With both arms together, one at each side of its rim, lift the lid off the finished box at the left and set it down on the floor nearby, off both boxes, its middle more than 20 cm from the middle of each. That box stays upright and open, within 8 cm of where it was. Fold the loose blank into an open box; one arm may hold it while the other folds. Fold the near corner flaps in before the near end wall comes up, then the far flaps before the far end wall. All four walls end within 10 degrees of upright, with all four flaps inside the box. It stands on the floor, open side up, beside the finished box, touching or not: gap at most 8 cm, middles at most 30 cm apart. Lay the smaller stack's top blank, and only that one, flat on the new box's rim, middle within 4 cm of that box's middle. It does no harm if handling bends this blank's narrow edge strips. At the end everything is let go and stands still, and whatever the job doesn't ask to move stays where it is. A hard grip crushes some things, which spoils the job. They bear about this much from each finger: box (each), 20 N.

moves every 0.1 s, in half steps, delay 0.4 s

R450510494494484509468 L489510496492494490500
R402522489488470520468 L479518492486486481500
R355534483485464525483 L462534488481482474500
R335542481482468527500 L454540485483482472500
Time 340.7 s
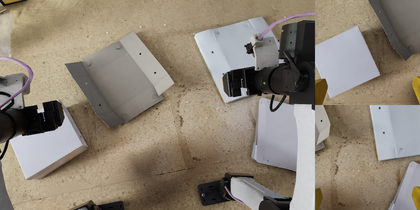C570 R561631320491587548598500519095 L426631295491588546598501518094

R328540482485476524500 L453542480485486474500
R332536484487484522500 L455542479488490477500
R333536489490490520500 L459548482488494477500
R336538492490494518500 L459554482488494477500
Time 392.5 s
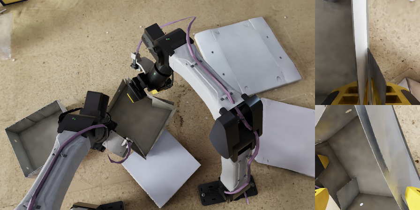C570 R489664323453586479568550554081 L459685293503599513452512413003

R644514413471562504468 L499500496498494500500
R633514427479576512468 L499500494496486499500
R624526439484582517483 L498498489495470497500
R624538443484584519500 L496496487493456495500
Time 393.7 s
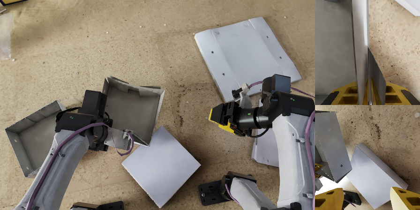C570 R552666297440577523569564467049 L458683292503599510488510401003

R596558417517558526500 L509554516491430484500
R589558422520558520500 L511566518493430484500
R579558434522562515500 L512566513495442487500
R577558444522566511500 L511560508496454489500
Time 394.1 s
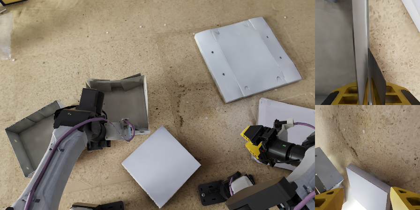C570 R577675285450570551539571441049 L458686292506600506522505403003

R566554458523562509500 L507546505498470491500
R561552469523558507500 L505540503499480494500
R542546482517538506500 L502540498497488495500
R528542491513524507500 L501540494496492497500
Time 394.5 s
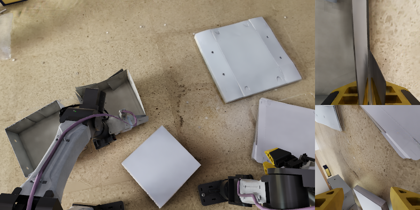C570 R594685272469562573509578438049 L459693295509599506548501412003

R510526500511512508500 L500534492496494499500
R499514504511510508500 L500526492496494499500
R493504507510506510500 L500522492496496499519
R489500506510506510500 L500520490494496499519
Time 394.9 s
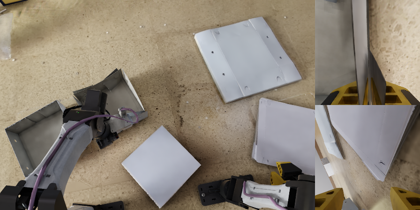C570 R603693267487557581496581442049 L460697296511599508553501415003

R484498507510506512500 L498520487494496499511
R484498507510506512500 L499520485492496498500
R484498507508504512500 L499520485494496499500
R486498507506502509500 L498512489
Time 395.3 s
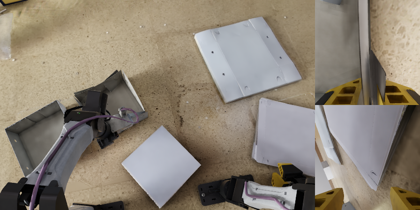C570 R605694267489557581497582442049 L460697297511599510554502416021

R489496504505500507500 L499506496
R493496503
R496496501 L496466499
L493434495
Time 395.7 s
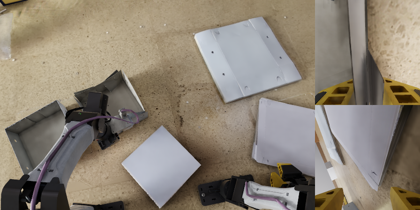C570 R604695267489554583493583445049 L460700295511599507555500417021

L489402496
L490378498
L473378482502488500500
L455388462498474502500
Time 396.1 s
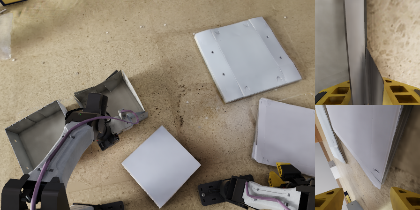C570 R603694268488553584490584446049 L459699295511599506556498417021

L413416434494454501500
L384434417494442501500
L366456408494440501500
L366472406494444501500
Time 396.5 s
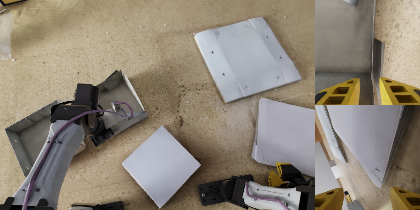C570 R603694268488552584491584446049 L455682296511599511561502421021

L370488405494450499500
L372496407496452499500
L389498421498446500500
L409498437500440500500
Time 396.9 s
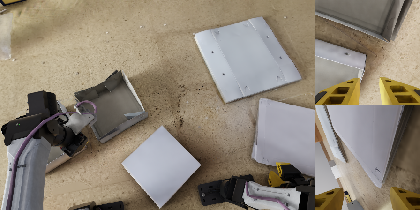C570 R603694268488552584491584446049 L432673284507599513587501450021

L450498465500462500500
L478498487500482500500
L496494501
L499492504
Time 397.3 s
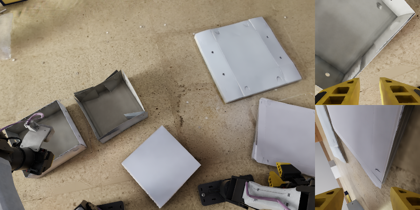C570 R603694268488552584491584446049 L411674270502599513599500485021

L499492504
L499492504
L499492504
L499492504
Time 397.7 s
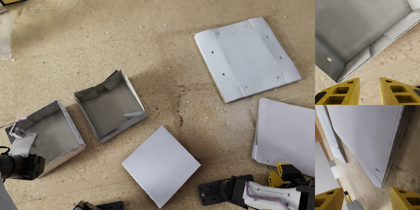C570 R603694268488553584491584446049 L409674268503599513600498493021

L499494504
L500494502
L500496500
hold
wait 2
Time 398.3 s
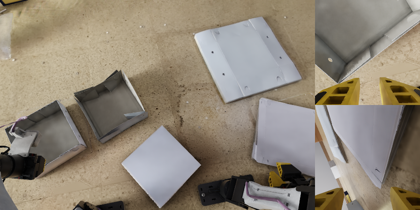C570 R603694268488553584491584446049 L409674268502599513600499493021

R499504504
R498508510
R498510512
R497514516
R496514520
R498512518
R500514518
R503514517
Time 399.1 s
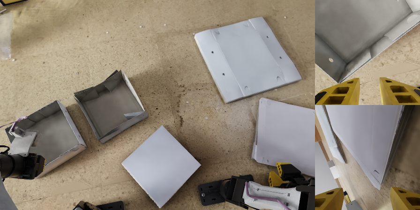C570 R603695268487553584492583446049 L409674268502599513600499493021

R503512515
R502514513
R502516509
R498520508
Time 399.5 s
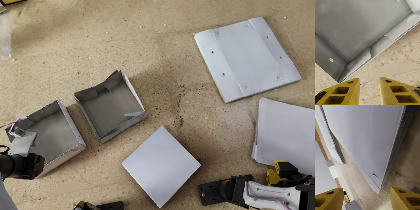C570 R602697270487554583492583445049 L409673268502599513600499493021

R498522508
R496522507
R500500500500500500500
R500500500500500500500
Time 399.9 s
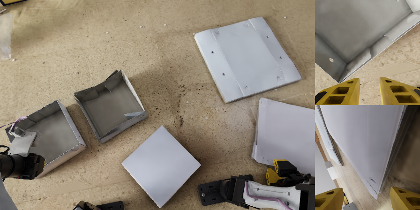C570 R603699271488554583492583445049 L409673268502599513600499493021

hold
hold
R497500504
R496498507
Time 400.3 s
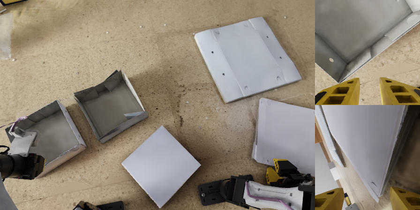C570 R604698271489552585491584447048 L409673268502599513600499493021

R493498513
R492498521
R493500517
R498500512
R503500507
R501500506
R501500506
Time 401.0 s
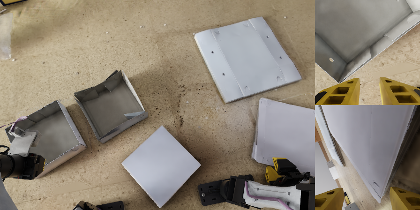C570 R602698273487553584492584446048 L409673268501599513600499493021

R501498506
R501498506
R501498504
hold
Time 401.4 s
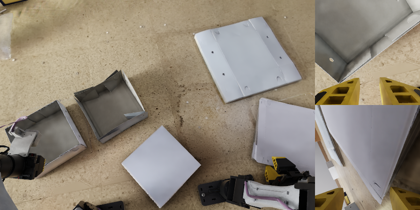C570 R602698273487553584491583446048 L409673268501599513600499493021

hold
hold
hold
hold
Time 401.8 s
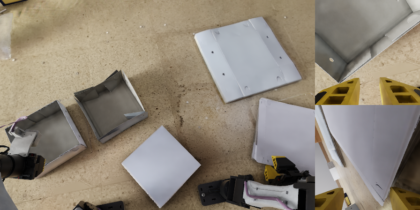C570 R603698274489553584491584446048 L409673268501599513600499493021

R500500500500500500467
R500500500500500500467
R500500500500500500483
hold
hold
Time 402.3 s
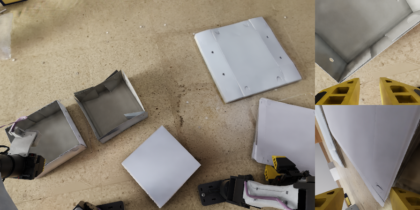C570 R603698274489552584491584447033 L409673268501599513600499493021

hold
hold
hold
hold
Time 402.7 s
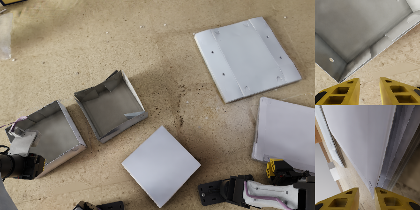C570 R603698274489552584491584447016 L409673268501599513600499493021

hold
R500506500
R500510500
R498510500
R498508500
R498506500
R500504500
R500504500
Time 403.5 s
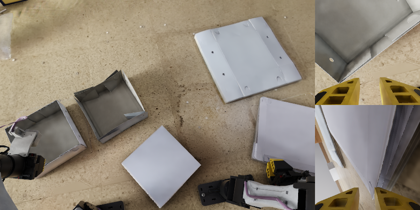C570 R603699274489553584492584446016 L409673268501599513600499493021

R498504500
R498504500
hold
hold
hold
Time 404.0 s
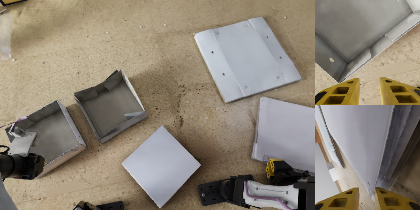C570 R603699274489553584492584446016 L409673268501599513600499493021

hold
R502500509
R503500515
R503498515
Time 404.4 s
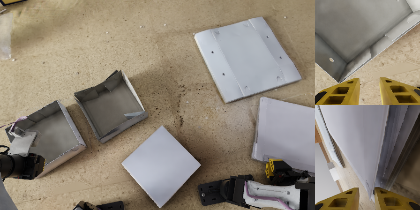C570 R602699274489552584491584447016 L409673268501599513600499493021

R502500509
R504500503
hold
R502502502497498495495
R502502502497498495495
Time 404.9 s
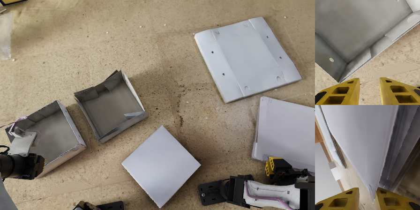C570 R603699276488551585490585448016 L409673268501599513600499493021

R502500500497498495495
R502500498498500498495
R500498498498500500495
R498498498500500500495
